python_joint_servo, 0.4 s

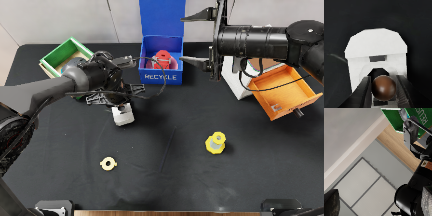R joints 15 90 -67 79 48 33, 366 -46 313, 38 86 -34, -71 4 -70, 75. L joints -30 111 -68 10 43 -50, 347 147 64, 18 4 -98, 25 -97 1, 21. Camera -1 -5 718, 44 3 -90, 0 -100 -3
right.servo_j([0.255, 1.578, -1.174, 1.372, 0.838, 0.580])
right.gripper.move(0.075)
left.servo_j([-0.518, 1.937, -1.180, 0.180, 0.757, -0.877])
left.gripper.move(0.021)

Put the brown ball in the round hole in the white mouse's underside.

left.servo_j([-0.516, 1.972, -1.153, 0.190, 0.709, -0.899])
left.gripper.move(0.017)
